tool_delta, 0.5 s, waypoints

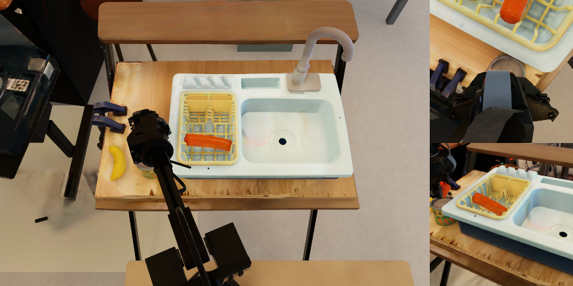R -138 651 307, -14 97 19, 40 23 -89, 40. Camera 723, 0 90 44, 100 0 0

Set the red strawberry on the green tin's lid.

R495504518499500499460
